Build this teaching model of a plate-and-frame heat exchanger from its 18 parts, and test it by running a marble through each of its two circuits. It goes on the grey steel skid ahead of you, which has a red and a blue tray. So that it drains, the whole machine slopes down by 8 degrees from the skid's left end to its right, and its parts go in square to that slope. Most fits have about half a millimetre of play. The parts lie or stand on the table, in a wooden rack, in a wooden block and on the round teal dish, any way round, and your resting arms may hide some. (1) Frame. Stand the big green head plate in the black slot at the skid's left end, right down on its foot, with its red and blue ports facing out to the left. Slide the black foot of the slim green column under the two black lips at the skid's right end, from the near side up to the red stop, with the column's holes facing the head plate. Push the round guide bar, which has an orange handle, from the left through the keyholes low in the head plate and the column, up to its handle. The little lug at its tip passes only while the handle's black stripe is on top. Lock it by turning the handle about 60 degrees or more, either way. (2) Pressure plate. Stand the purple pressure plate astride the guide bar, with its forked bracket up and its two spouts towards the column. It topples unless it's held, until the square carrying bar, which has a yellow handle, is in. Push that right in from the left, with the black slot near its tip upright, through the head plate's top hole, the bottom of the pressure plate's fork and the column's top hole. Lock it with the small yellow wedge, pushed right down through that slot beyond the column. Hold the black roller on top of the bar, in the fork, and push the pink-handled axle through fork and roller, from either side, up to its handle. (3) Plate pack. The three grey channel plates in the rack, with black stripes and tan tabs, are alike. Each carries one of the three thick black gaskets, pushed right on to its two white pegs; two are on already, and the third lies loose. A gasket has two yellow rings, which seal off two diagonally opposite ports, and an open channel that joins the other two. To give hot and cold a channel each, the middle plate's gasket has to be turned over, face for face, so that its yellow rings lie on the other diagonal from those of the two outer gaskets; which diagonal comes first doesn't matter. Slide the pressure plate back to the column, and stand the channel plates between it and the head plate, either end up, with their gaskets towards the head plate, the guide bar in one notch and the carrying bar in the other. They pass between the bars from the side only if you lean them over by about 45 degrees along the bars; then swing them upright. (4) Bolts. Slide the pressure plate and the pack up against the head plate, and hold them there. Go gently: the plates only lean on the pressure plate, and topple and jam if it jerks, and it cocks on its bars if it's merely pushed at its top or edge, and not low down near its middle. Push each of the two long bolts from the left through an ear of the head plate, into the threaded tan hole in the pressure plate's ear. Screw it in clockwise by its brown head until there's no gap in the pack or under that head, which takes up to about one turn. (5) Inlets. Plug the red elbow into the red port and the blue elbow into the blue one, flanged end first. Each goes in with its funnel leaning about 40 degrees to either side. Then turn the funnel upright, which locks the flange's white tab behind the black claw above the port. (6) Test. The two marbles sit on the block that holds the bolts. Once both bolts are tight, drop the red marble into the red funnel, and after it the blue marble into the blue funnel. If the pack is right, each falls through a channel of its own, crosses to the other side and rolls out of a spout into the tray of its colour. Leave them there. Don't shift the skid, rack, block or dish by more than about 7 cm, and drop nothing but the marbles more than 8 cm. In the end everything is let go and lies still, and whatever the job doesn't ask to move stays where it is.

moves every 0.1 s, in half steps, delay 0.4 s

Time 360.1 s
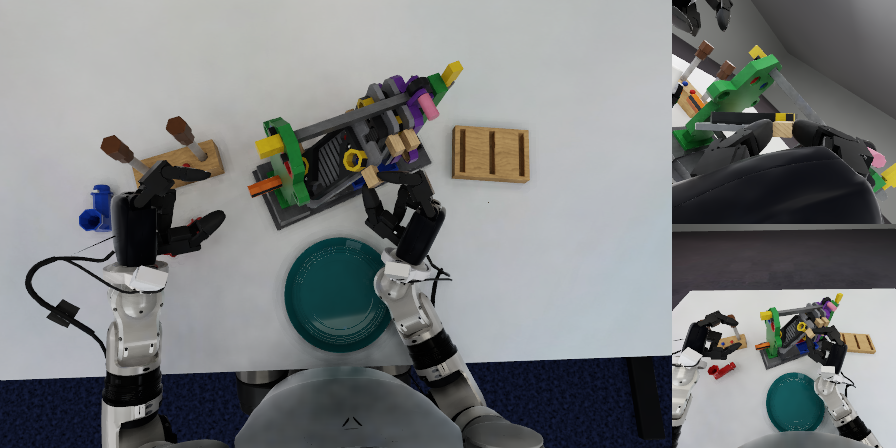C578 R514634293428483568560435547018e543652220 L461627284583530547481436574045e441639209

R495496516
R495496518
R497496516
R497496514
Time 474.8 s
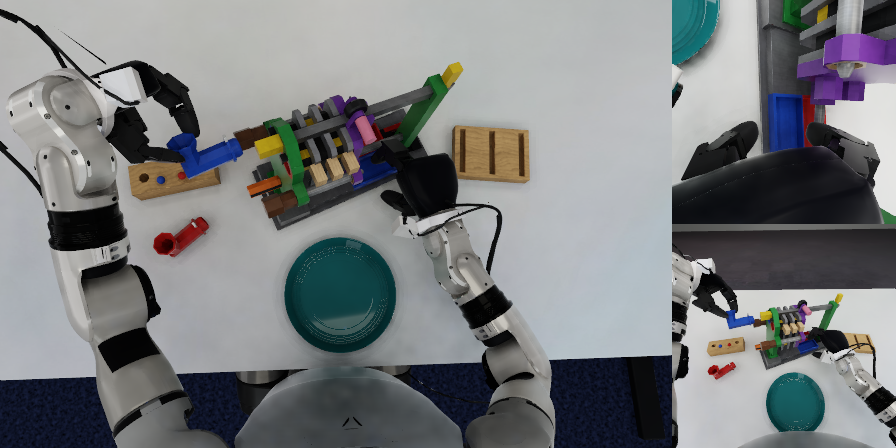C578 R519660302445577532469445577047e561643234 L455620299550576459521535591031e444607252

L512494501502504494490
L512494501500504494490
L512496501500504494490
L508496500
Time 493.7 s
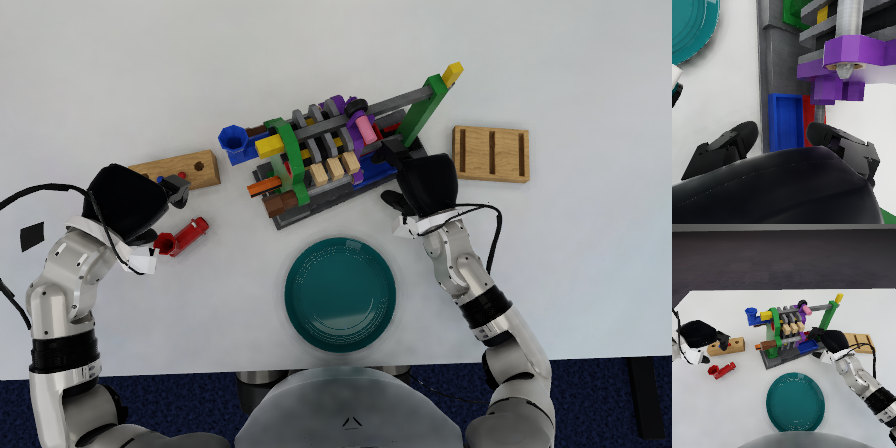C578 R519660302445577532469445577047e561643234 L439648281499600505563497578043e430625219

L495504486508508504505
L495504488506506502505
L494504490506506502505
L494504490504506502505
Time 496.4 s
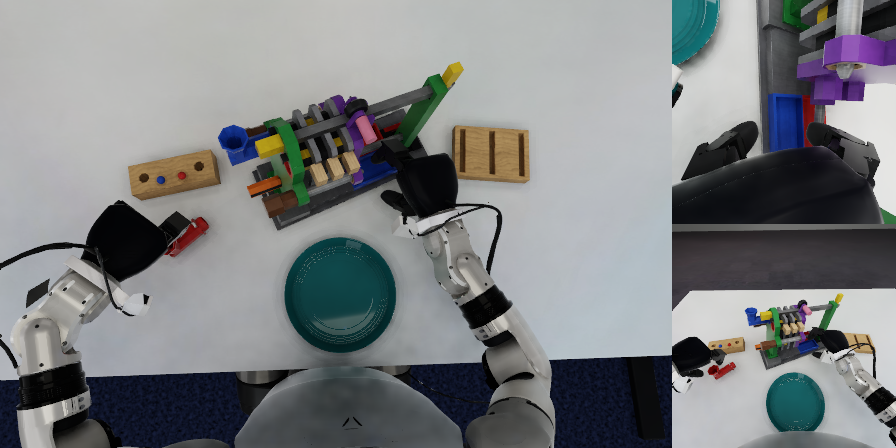C578 R519660302445577532469445577047e561643234 L436654274492598517575494566043e429625210

L500520502500502500505
L500518500498500500505
L502518500
L502518502
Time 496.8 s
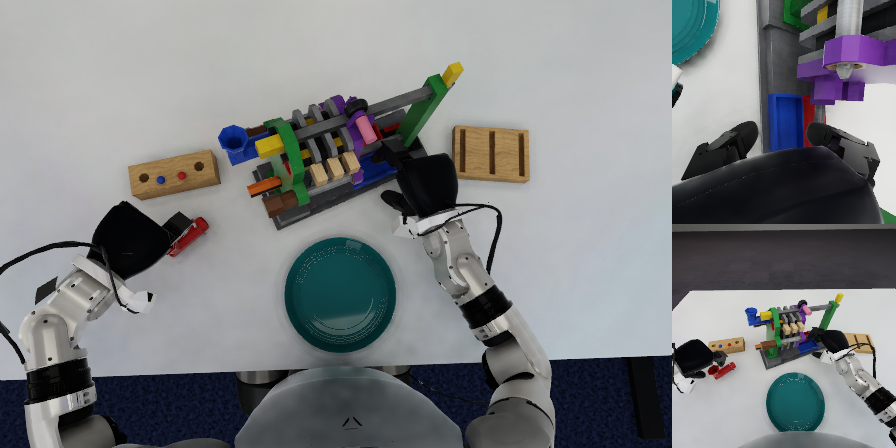C578 R519660302445577532469445577047e561643234 L436658274493598517575494566043e430627211

L502514502500500500489
L500510500500500500489
L502506500500502500473
L502504500498500500476
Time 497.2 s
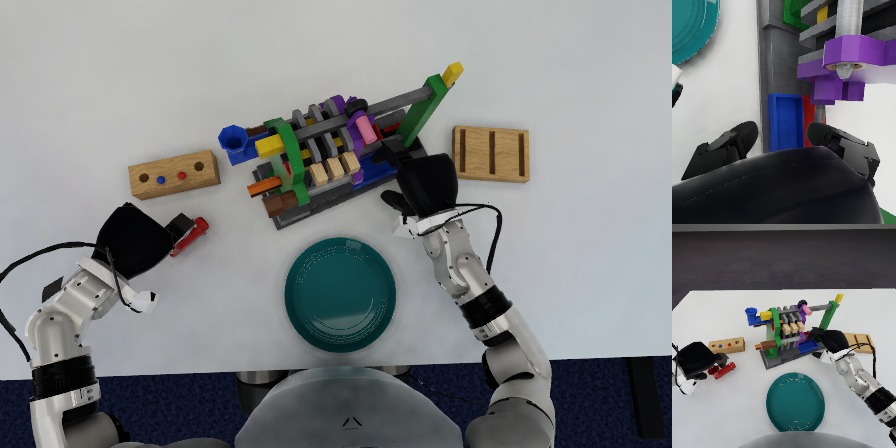C578 R519660302445577532469445577047e561643234 L436661274493598517575494566043e430627212

L502504500498500500485
L502504498498500500486
L502504498498500500486
hold
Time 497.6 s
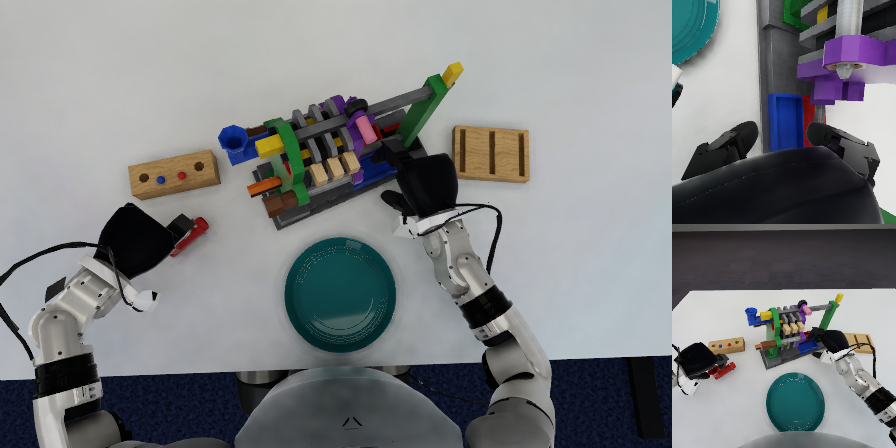C578 R519660302445577532469445577047e561643234 L435661275493598517575494566033e431628212

hold
hold
hold
hold
hold
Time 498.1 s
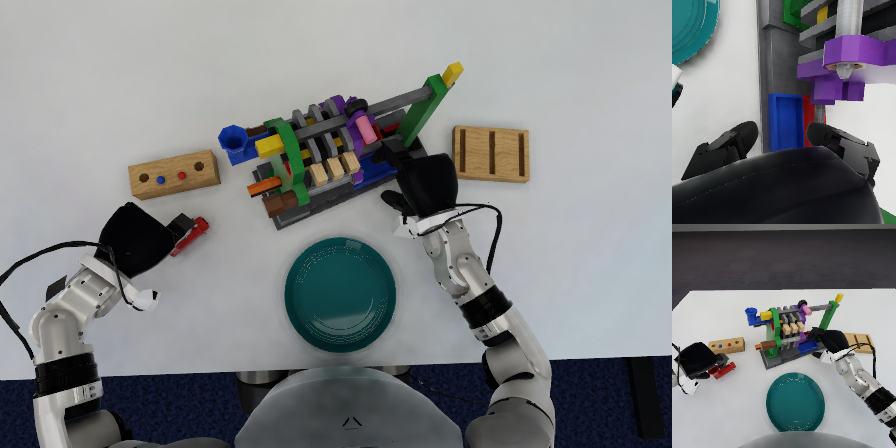C578 R519660302445577532469445577047e561643234 L435661275492598517575494566032e431628212

hold
L502502498
hold
hold
L502502498
L502502498
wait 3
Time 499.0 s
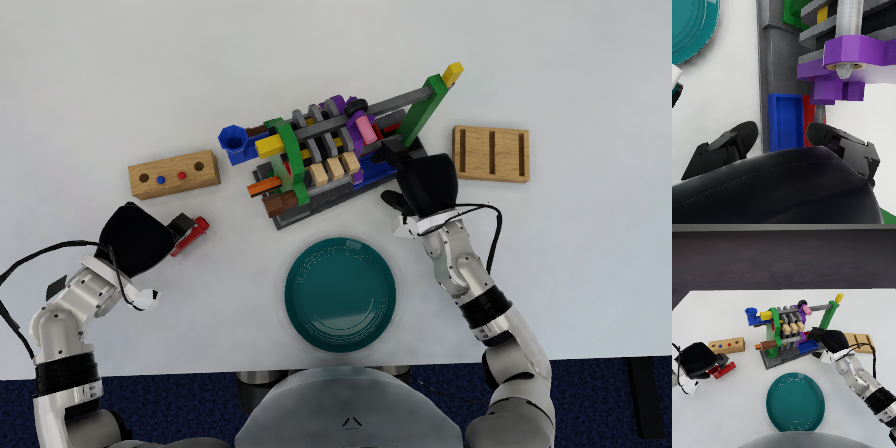C578 R519660302445577532469445577047e561643234 L435661275492598517575494566032e431628212

hold
L500492498
L500484498
L500462498
L500444502
L500442506
L500452506
L498470504
L496480504
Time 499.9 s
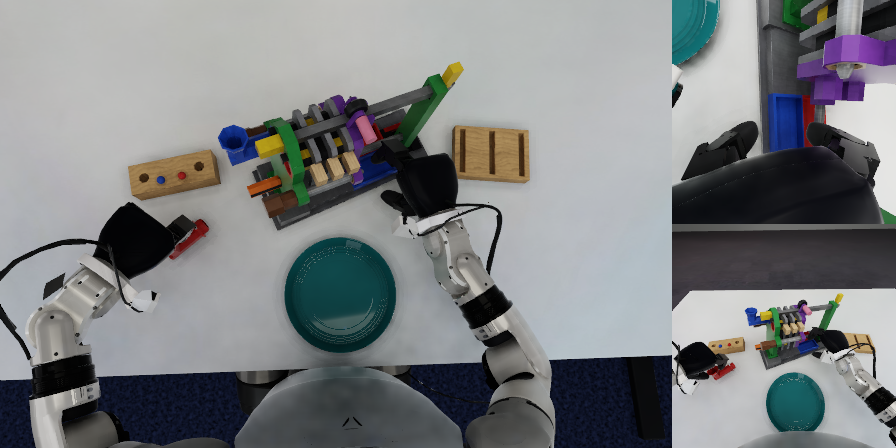C578 R519660302445577532469445577047e561643234 L436659274492599514575497566032e430627212

L496486506
L496486506
L496488506
L496488506
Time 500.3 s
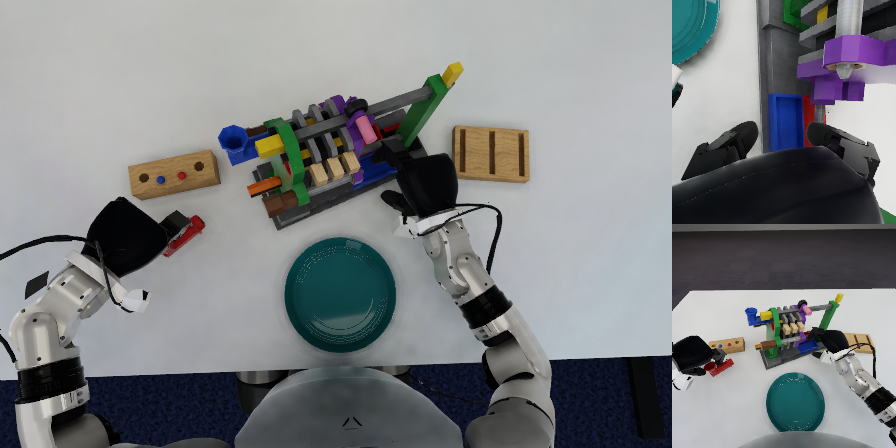C578 R519660302445577532469445577047e561643234 L436653274493599514576496565032e429625211

L498490506
L498494504
L500496502
hold
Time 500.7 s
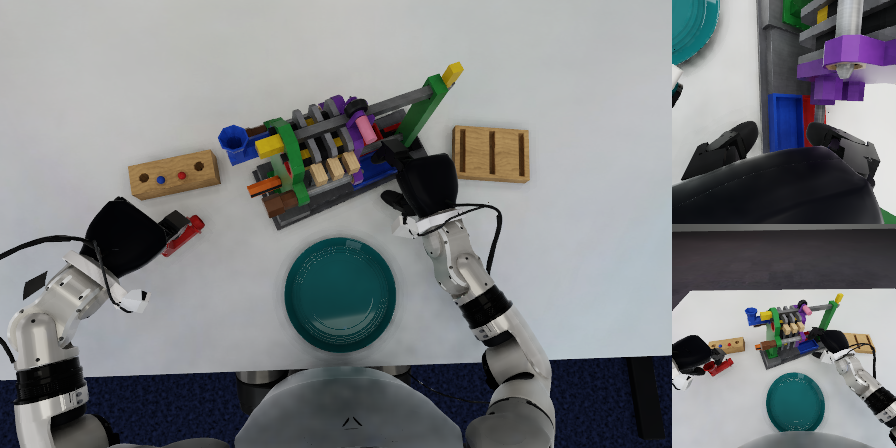C578 R519660302445577532469445577047e561643234 L436653274493599515576496565032e429624211

hold
hold
hold
L508490500502504502490
